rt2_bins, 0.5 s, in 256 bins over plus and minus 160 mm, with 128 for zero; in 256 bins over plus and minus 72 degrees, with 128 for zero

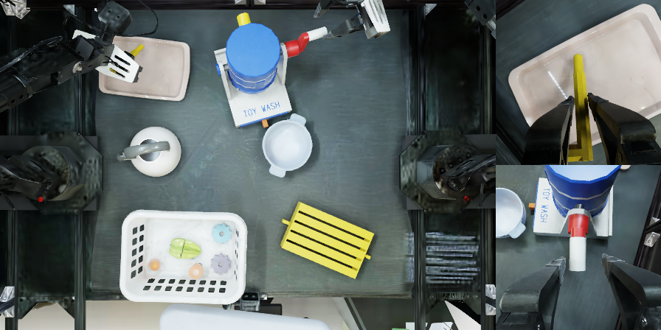R 289 -139 212, -23 59 -77, 94 35 -1, 37. L 272 296 56, 32 -18 -93, -50 -87 -1, 13. Camera 8 16 870, 1 -1 -100, 0 -100 1

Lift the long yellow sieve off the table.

0 63 129 143 125 117 167 90 128 129 120 116 107 123 255
